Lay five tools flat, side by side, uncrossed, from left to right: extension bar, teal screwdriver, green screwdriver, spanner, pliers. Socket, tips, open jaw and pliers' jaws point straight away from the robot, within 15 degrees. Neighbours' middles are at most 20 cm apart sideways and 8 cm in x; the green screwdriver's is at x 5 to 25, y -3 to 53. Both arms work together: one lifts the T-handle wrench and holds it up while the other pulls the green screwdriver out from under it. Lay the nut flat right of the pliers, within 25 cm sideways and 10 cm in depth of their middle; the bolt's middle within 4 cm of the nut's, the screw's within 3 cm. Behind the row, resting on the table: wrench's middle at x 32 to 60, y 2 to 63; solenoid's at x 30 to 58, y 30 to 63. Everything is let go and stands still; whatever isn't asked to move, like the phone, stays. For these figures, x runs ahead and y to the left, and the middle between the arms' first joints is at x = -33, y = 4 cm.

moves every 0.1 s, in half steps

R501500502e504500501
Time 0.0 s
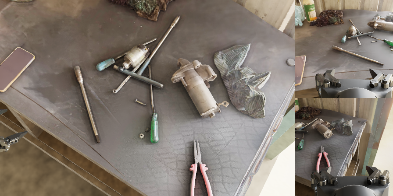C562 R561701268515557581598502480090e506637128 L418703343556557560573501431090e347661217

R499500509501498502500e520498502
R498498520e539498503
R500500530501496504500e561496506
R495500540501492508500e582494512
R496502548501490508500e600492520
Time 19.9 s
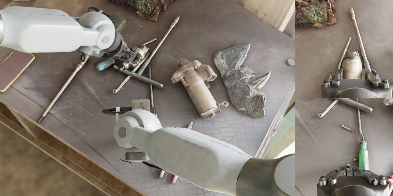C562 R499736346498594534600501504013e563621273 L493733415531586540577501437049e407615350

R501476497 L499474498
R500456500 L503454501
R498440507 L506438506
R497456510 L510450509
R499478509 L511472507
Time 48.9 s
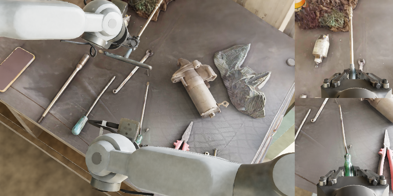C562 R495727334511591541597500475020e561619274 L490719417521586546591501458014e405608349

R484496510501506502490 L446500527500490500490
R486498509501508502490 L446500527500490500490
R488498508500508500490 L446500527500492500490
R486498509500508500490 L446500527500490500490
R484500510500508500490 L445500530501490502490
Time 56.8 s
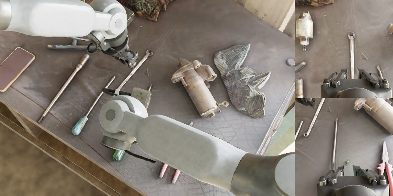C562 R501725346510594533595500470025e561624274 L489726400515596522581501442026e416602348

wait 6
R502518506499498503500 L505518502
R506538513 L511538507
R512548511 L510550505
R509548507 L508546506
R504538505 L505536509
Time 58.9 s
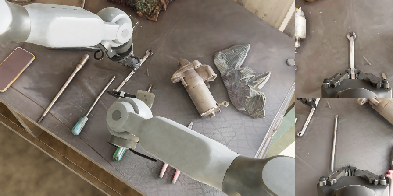C562 R502737351509594533595501470006e559631275 L491737403515596523582501442008e422610348

R501502497499500498495 L499504498499500503492
R499488498 L497488499
R500476500 L499472498
R499456503 L502450499
R500442506 L503434503
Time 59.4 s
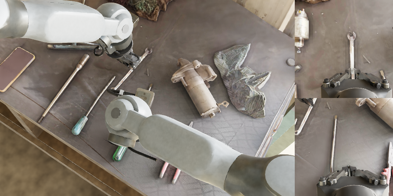C562 R503732349510594532595500470006e560629275 L490732403513597522582502442008e422607348

R498458507 L505456502
R500480506 L507482502
R501494502 L503498497
R501494502 L504496499e492502501
R499494503 L504496501
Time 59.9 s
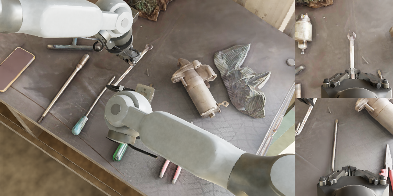C562 R503729350510594532595500470006e560627274 L491728403514597522581502442008e420604348

R499494503 L504496501
R499496503 L503496501
L501496504
hold
hold
hold
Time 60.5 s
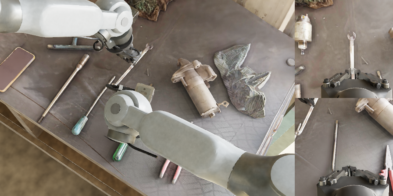C562 R503728350510594533595501470006e561627274 L491728403514596522582501442008e420604348

hold
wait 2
R511500494 L500500483
R523500488 L501500468500498500492
R536500481500498500495 L507500447
R543502477 L509500440499498498492
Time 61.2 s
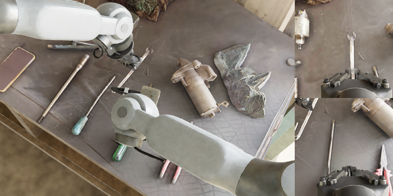C562 R507728348509594533596501472006e564626271 L491728397514596523583502444008e418602348

R548502475 L507500436
R548504475500498500495 L507500434498498501492
R548504475 L507498436e476504504
R548502473 L510498437499498498492e472512505
R546502473 L514500436
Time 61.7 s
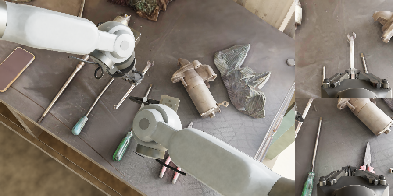C562 R517728342508594533596501473006e571624262 L493727383513596524584502446008e414601348

R546502475500498500495 L514502431497498499492
R546504475 L516500435498498501492e489518504
R548502475 L517498439498498501492e485528505
R546502473497498499495 L521500438
R548502473 L521500438499498498492
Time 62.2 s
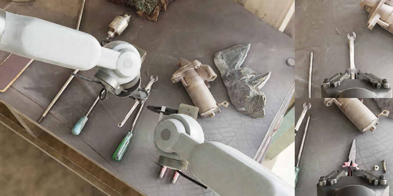C562 R527728337508594533597501475006e577622252 L497727369513596524586501448008e412605349

R546502475 L525500438500498500492e501532504
R546504473500498500495 L527502438498498501492e499546504
R546504473 L533502444
R548504473 L535500448497496499492
R546506473 L537504449e517548500
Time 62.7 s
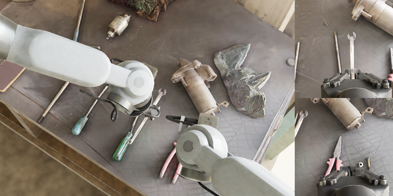C562 R537728331507594533597501477006e582620242 L504727357512596524587502451008e415611349

R544510474500498500495e513482464 L537510449e513564500
R529508481e507480478 L522510465
R526514484 L519512476499498498492
R519520489 L517518481
R520524485 L519524474e509556495
